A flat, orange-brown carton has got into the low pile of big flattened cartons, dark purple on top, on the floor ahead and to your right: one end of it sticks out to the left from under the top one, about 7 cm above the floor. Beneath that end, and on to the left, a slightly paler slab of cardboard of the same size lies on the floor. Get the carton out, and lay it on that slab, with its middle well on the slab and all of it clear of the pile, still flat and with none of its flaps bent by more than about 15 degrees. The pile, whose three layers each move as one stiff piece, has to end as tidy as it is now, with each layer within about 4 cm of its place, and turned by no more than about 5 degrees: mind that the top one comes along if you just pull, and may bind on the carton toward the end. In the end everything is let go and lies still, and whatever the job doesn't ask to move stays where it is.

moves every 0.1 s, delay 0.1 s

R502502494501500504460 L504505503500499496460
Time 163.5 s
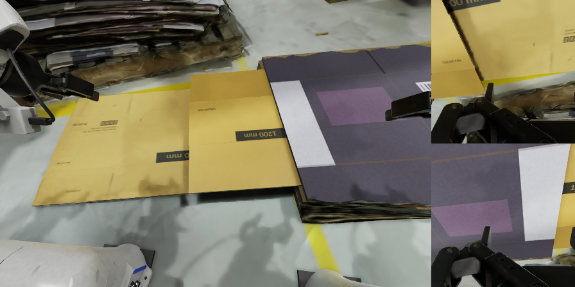C559 R595576314504590544400500510087e564527169 L420573335506588547401500512087e414529185

R504504488501500507460 L508509506499499492460
R506508477502499514464 L515518512499497485460
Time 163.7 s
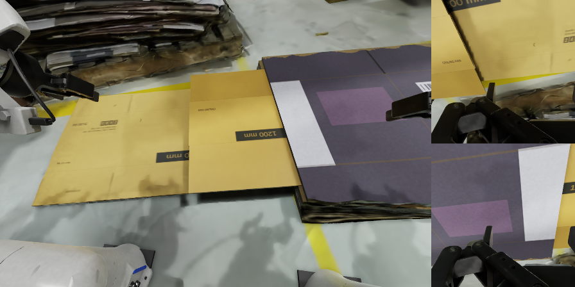C559 R595576314504590544401499510079e564528168 L420574335507588547401501512080e414528185

R507511468503498520474 L522525518499496479471
R507514463505497524484 L527530521499496475481
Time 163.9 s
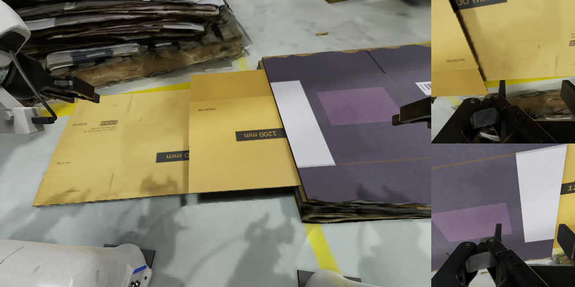C559 R597578311498590545401492511059e565530167 L421576336512588546401508511059e413527186

R507515462506497525493 L529533522499496474491
R505517463507498525500 L529533522499496474500
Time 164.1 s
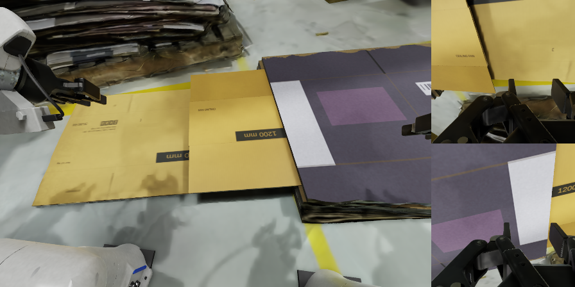C559 R599581306487588546403480511048e567534163 L425581339522586546402520509045e410525189

R504518465507498525500 L529533522499496475500
R503519468507499525500 L528533522499497476500
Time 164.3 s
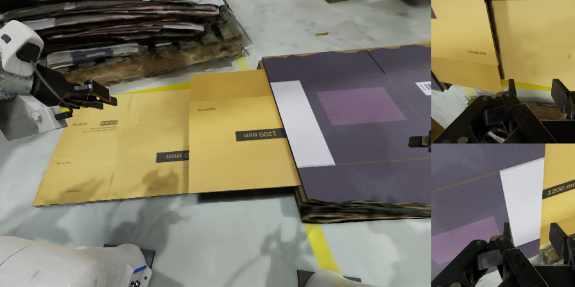C559 R600584301476584548406467510048e566538160 L429586342532583545406533506045e405522193

R503520470507499525500 L526534522499498476500
R502521473506500525500 L525535521499498477500
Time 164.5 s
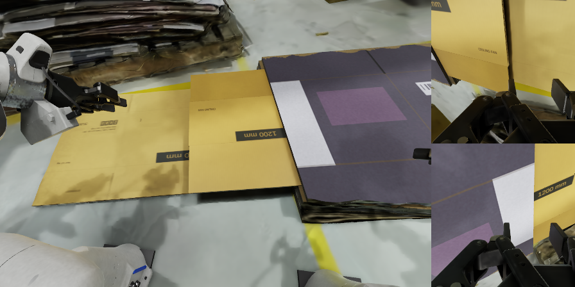C559 R602587296466579551411455510048e565542158 L433591344541579545411545504045e400520198

R502522475506500525500 L524536521500498478500
R503524477506501525500 L523537521500498479500
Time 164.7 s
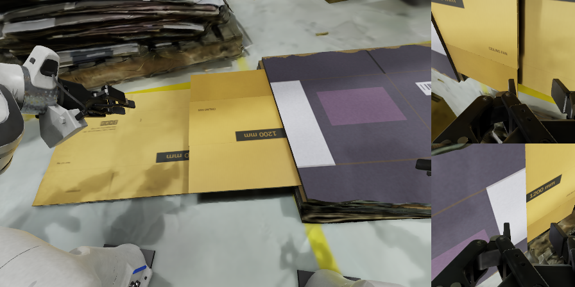C559 R602591292456573553418444509048e564544157 L436596347550574545417556502045e393518205

R504526479506501525500 L523537520500498480500
R505530481505502525500 L523538520500498481500e442509565
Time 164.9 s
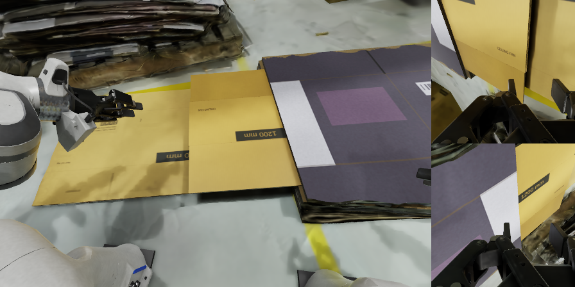C559 R603594289448565556426434508048e564546156 L440602349558568545424565501045e385518213

R506533482504502525500 L522537520500499481500e438521567
R506536483504503525500 L521537520500499482500
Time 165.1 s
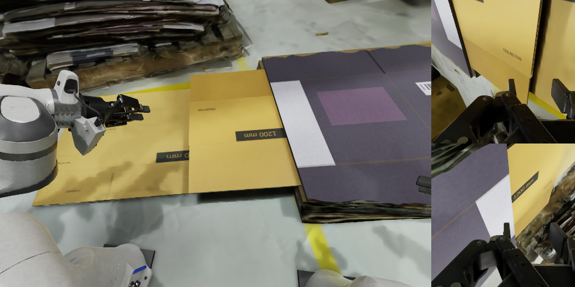C559 R603598286442556559435425507048e565545156 L443608351564562546431572500045e377519222

R507537484503503525500 L520535522501499482500
R508538485503503525500 L522533522502499481500
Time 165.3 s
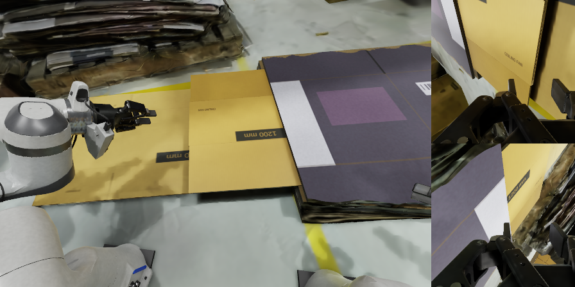C559 R603604284437546562445417506048e567543157 L445616354568558545436577498045e368523233

R509539487503503525500 L524532522502499479500
R510541489503503525500 L525532521502498478500
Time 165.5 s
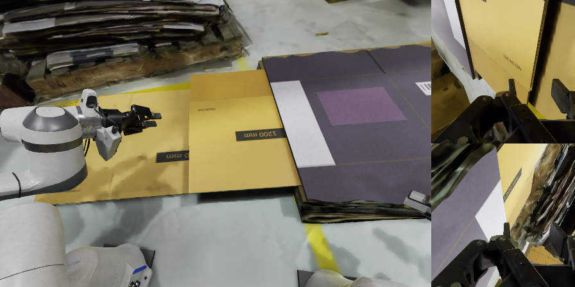C559 R604609283433536565456410505048e571541158 L448622356572553545441581498045e360530242

R510543491502503525500 L525532522503498478500
R509532493501501517500 L520520518503498482500
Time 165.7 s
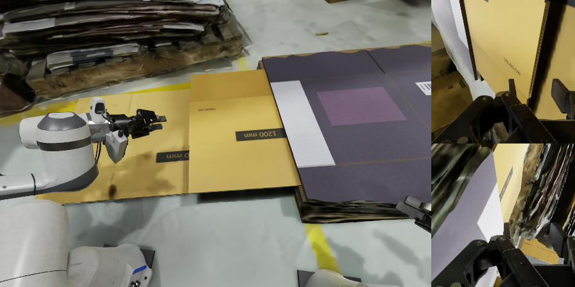C559 R604615281431525568469405504048e578540159 L450629358576547544448586497045e352540249

R509531496501502515500 L519519518503498484500
R508529497501503514500 L516518518503498486500
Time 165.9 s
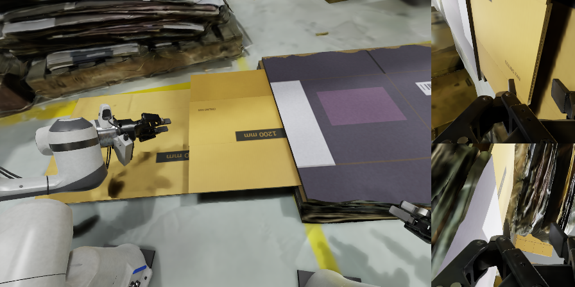C559 R605620280429517569479402503048e586541159 L453633359580541545456590497045e347551253

R508529497501503514500 L514520518503498488500
R507522498501503510500e532507506 L511515515503499491500
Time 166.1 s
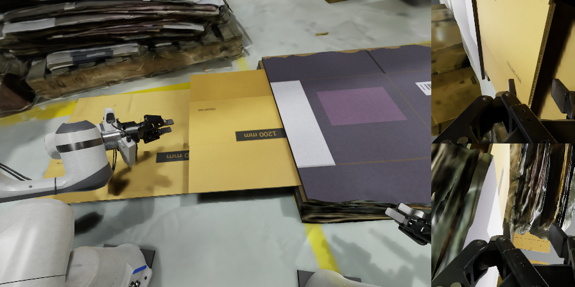C559 R605624280429512569487401503048e592542160 L455636360582536545462592496045e344559255

R507518500501503508500 L510513515503499493500
R506515502502502507500 L509512513503499494500
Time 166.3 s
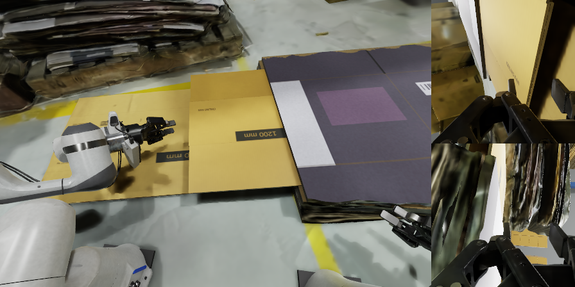C559 R605627279429507570493400503048e596544160 L456639362583532545466594496045e343566257

R506515502502502507500 L508512512503499495500
R506513503502503507500 L508512511503500496500
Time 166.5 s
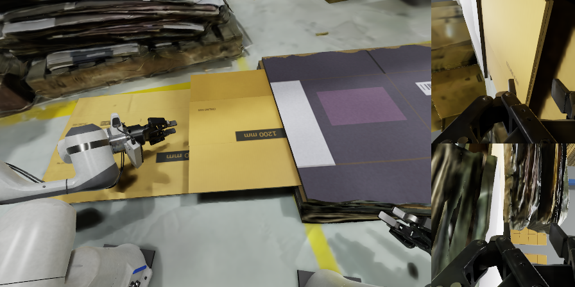C559 R605630279430505571496400503048e599545160 L457640362584530546468595496045e342570258

R506511504503503506500 L508511511503500496500e499527510
R506510504503503506500 L508510510503500496500
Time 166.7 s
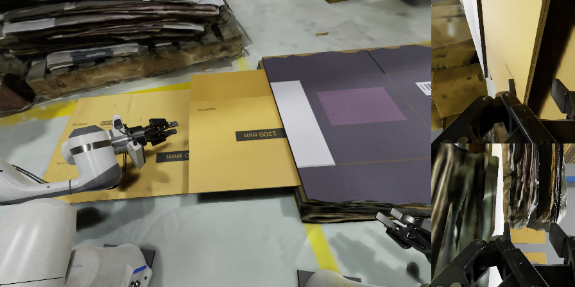C559 R605632279430503571499400503048e601547160 L458642363584528546470595497045e342573258

R506510504503503505500 L508509510502500496500
R506510504503502505500 L508509509502500495500
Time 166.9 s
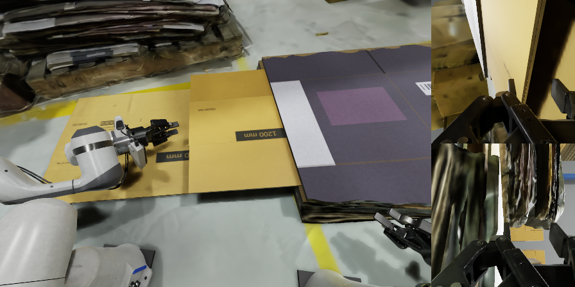C559 R606633279431500572502400503048e603549160 L458644364584527546471596497045e342575259

R505508504502502504500 L507507508502500496500
R505505503502501503500 L506504507502500497500
